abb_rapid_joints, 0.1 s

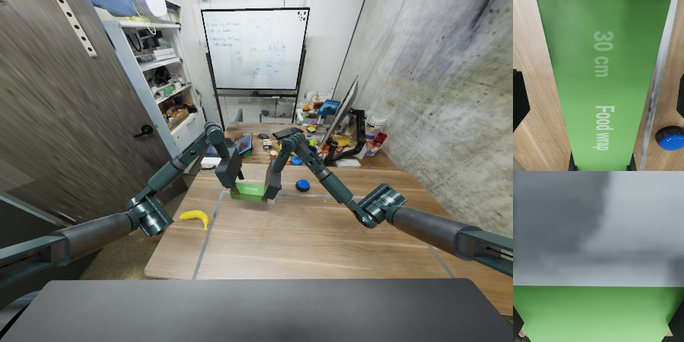R joints -42 91 50 -81 41 106 147, 513 -37 171, 4 24 -97, -99 15 0, 52. L joints -136 -96 139 -88 -44 110 -146, 530 84 216, -4 -23 -97, 99 -16 0, 80. Torso joints 224. Base. Camera 106 0 721, 71 0 -70, 0 -100 -1
T_ROB_R: MoveAbsJ [-41.5,90.8,49.9,-80.5,40.5,105.8,147.3], vmax, fine, tool0;
T_ROB_R: g_MoveTo 52.3;
T_ROB_L: MoveAbsJ [-136.0,-96.1,139.0,-88.3,-44.1,109.6,-145.9], vmax, fine, tool0;
T_ROB_L: g_MoveTo 80.0;
Set_torso [224.0];
Set_base [0.0,0.0,0.0];

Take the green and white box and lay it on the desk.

T_ROB_R: g_MoveTo 11.6;
T_ROB_L: MoveAbsJ [-138.6,-96.3,137.1,-89.1,-46.2,112.6,-146.7], vmax, fine, tool0;
